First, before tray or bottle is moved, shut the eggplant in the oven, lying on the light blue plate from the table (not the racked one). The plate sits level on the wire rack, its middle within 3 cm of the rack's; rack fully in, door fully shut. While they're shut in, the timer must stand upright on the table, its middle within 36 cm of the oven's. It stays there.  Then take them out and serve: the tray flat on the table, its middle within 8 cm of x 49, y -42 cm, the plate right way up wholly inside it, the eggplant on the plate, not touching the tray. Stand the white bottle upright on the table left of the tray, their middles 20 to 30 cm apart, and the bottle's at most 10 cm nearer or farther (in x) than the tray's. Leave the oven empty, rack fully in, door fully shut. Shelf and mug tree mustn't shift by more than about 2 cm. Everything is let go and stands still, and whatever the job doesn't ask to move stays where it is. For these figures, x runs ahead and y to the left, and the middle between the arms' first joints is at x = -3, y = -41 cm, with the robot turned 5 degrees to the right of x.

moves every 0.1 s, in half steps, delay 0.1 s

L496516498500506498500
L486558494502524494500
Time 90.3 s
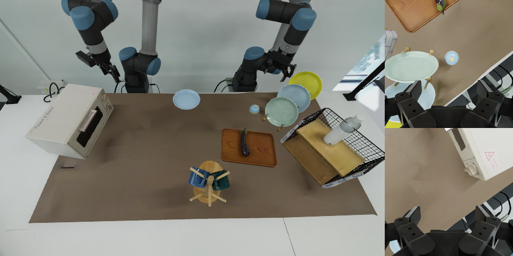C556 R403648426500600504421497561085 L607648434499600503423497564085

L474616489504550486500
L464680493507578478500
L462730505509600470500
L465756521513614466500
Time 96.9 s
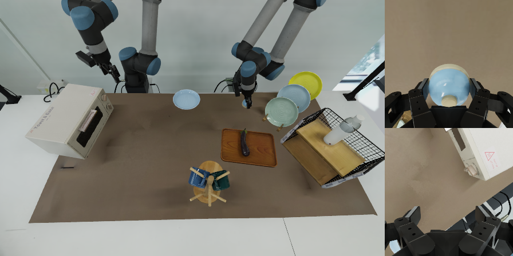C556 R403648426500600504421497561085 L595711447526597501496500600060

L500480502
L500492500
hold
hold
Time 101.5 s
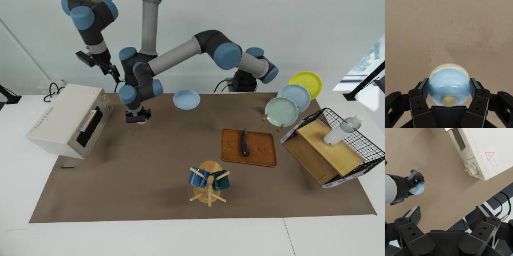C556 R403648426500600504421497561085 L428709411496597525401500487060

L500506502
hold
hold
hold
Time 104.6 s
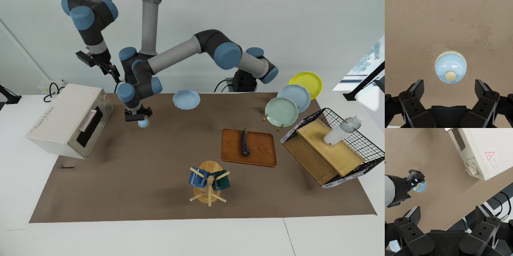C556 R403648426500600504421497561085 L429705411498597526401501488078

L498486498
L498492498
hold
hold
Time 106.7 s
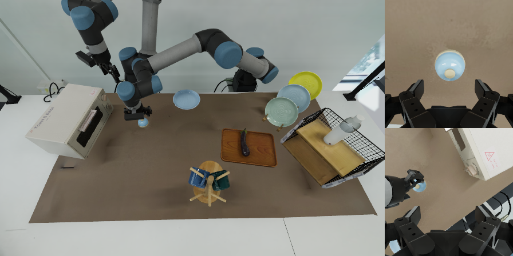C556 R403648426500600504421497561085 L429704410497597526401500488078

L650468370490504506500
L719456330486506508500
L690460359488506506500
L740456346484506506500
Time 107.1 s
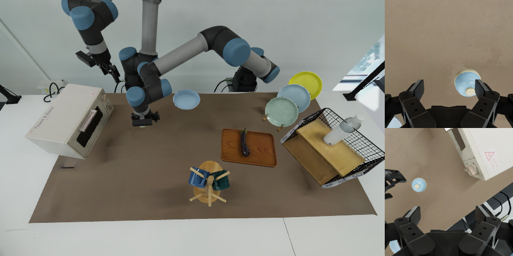C556 R403648426500600504421497561085 L448701395495597522401498490078

L685464389488506504500
L743460377484506504500
L691468409488506504500
L759464401484506502500
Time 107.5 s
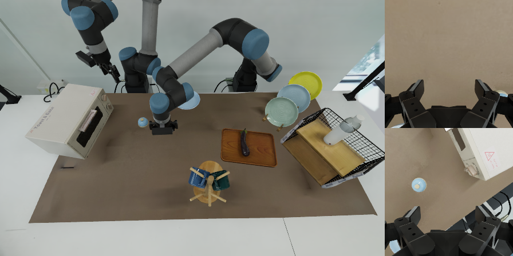C556 R403648426500600504421497561085 L473698380494598517400496492078

L704472428488506502500
L772470427484508500500
L713476448488506500500
L773474455486506498500
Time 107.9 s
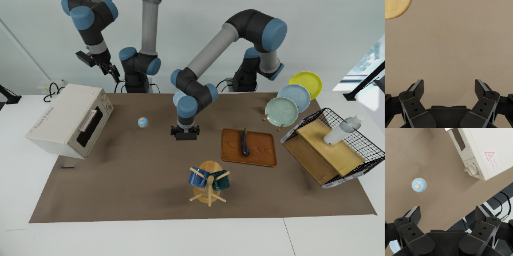C556 R403648426500600504421497561085 L501695370495599512400495495078

L711478472488504500500
L765480483486506498500
L702484491490506498500
L744486507488506496500
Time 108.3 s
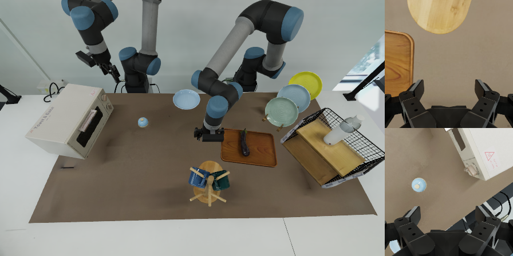C556 R403648426500600504421497561085 L530693367496600507400496498078

L763488523488508494500
L713490524490506496500
L713492536490506494500
L687494539492504494500
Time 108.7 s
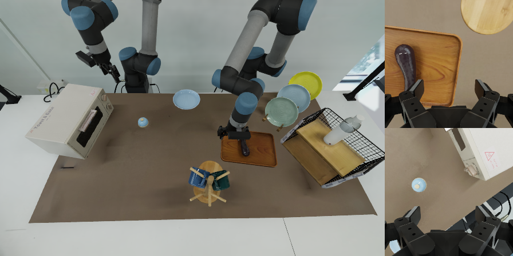C556 R403648426500600504421497561085 L558693369498600503400498501078

L651496536492504496500
L605496527494502496500
L564494518
L534494509
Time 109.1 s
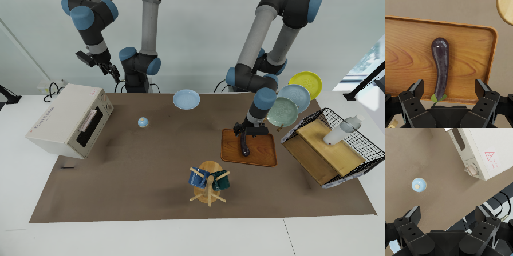C556 R403648426500600504421497561085 L575693373500600501400500502078

L516494504
L508494502
L504494500
L502494500
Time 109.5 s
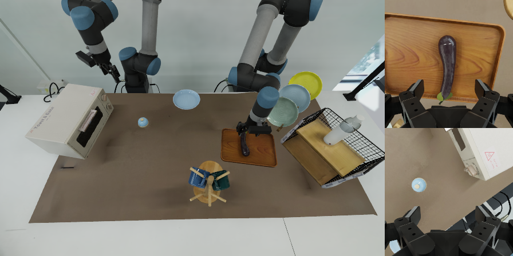C556 R403648426500600504421497561085 L577693374500600500400500502078

L500496500
hold
hold
hold
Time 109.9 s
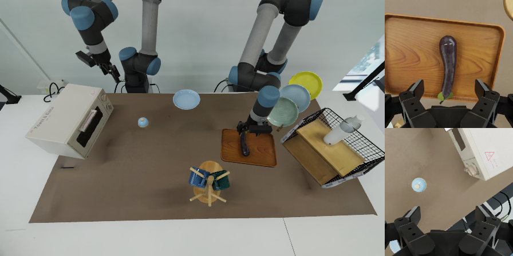C556 R403648426500600504421497561085 L577692373500600500400500502078

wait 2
L498534498500502500500
L498604496500504500500
L500670500500508500500
L502688504502508500500
L502654506502506500500
L502604508
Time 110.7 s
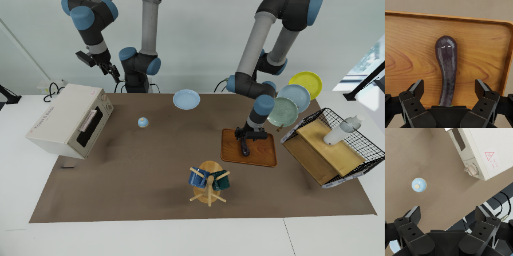C556 R403648426500600504421497561085 L577710373500600499400500505078

L502560506
L502532506
L502518504
L502512504
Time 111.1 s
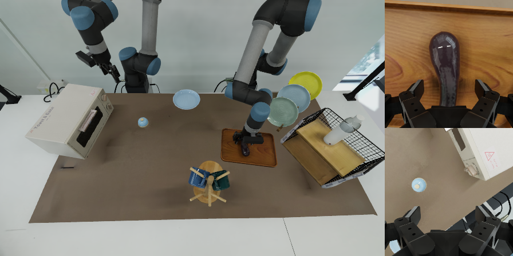C556 R403648426500600504421497561085 L577716374500600500400500505078

L502508502
L502504502
L500502500
hold
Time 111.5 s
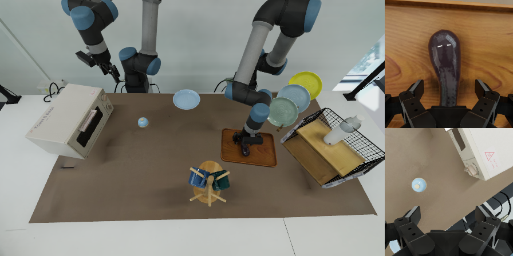C556 R403648426500600504421497561085 L577717374500600500400500506078

hold
hold
L500498498500500500460
L500498498500500500460
L500498498500500500460
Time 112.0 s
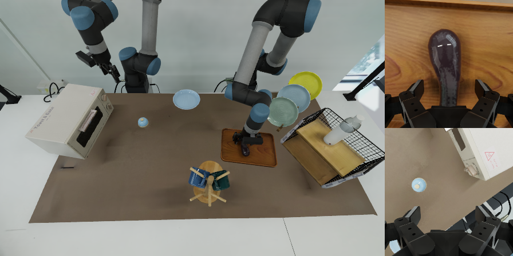C556 R403648426500600504421497561085 L577717374500600501400500506078

hold
L500498498498500500460
L500498500498500500460
L500498500498500500461
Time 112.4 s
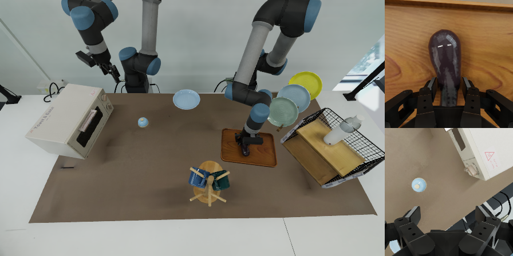C556 R403648426500600504421497561085 L577717374500600500400500506038

L500498500500500500462
L500500502500500500469
L500500502500500500470
L500500502500500500470
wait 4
L500460502
L500420500
L500422500
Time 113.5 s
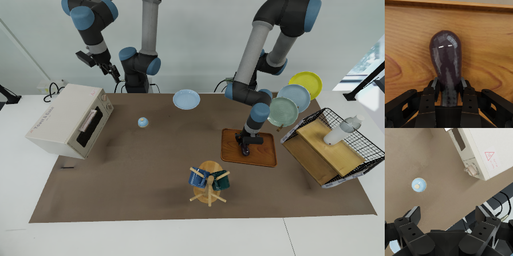C556 R403648426500600504421497561085 L577715374500600500400500506030

L498434498
L498458496
L498476496
L498488496
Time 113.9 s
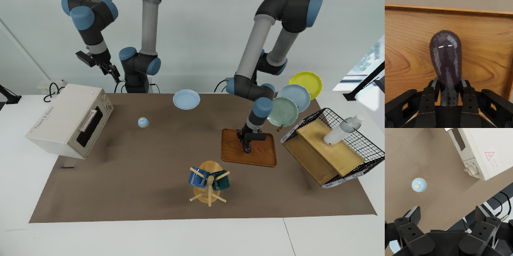C556 R403648426500600504421497561085 L577708374500600500400500506030

L498496496
L498504498
L498506498
L500508500
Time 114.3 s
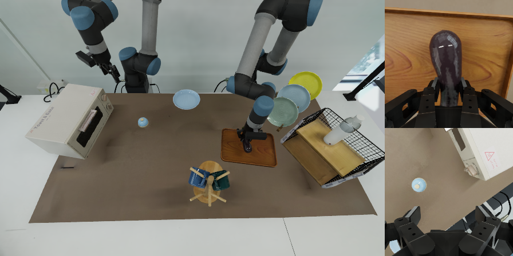C556 R403648426500600504421497561085 L577706374500600500400500506030

L500508500
L500508502
L500508502
L502506504
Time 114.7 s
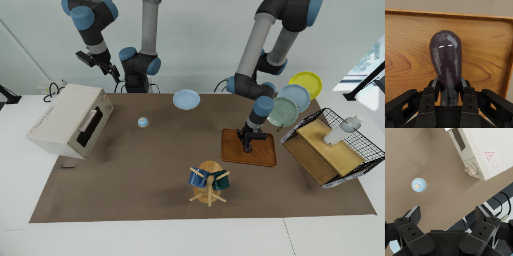C556 R403648426500600504421497561085 L577707373500600499400500506030

L502504504
L502502502
hold
hold
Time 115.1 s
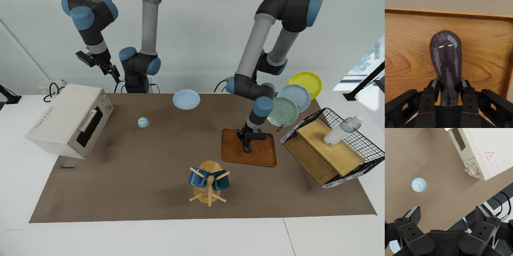C556 R403648426500600504421497561085 L577707374500600500400500506030

hold
L494500502500504500490
L478498509500512500490
L449496519500528500490
L417494534500546500490
L385490549500564500490
L354488566500584502490
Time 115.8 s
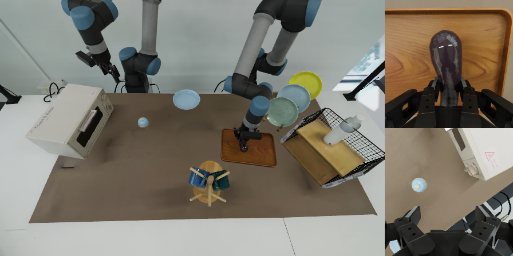C556 R403648426500600504421497561085 L570707377500600500402500518030

L330486585500600502490
L311484607500614502490
L298484627500626502490
L292482648498636502490
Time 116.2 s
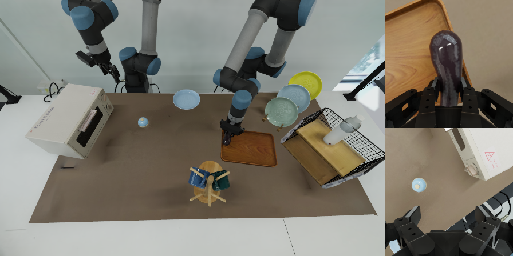C556 R403648426500600504421497561085 L550706387500600501418500557030

L293482666498644502490
L342486632498612502490
L348486644498614502490
L356486654498618502490
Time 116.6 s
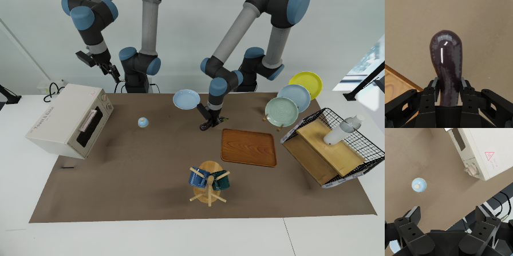C556 R403648426500600504421497561085 L527705405500600501458500591030

L353486674498628502490
L355484690500636502490
L365486696500636500490
L381486695500630500490
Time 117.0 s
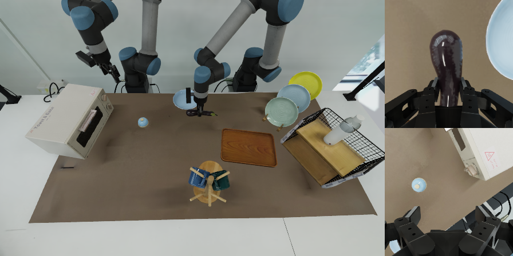C556 R403648426500600504421497561085 L510704425500600500510499599030

L399488685500622500490
L419488668500610502490
L436490646500594502490
L453490619500576502490
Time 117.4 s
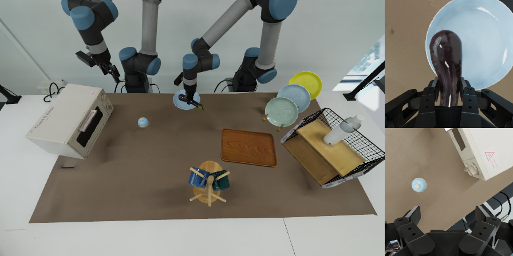C556 R403648426500600504421497561085 L498703447501600501556499583030

L466492587500556502490
L478492555500536502490
L487494532500520502490
L492494516500510502490
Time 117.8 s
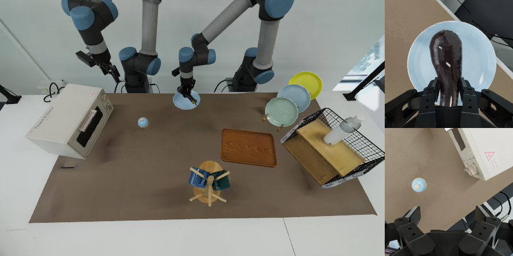C556 R403648426500600504421497561085 L495703457501600500573499569030

L496494508
L496494504
L498494502
L498494502
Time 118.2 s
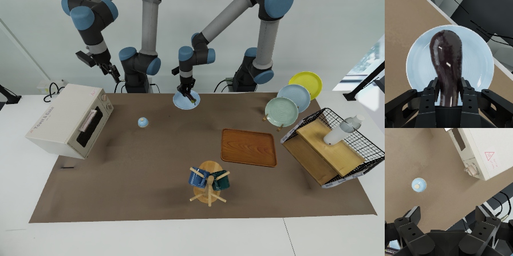C556 R403648426500600504421497561085 L494703458501600500574499567030

L498496500
hold
hold
hold
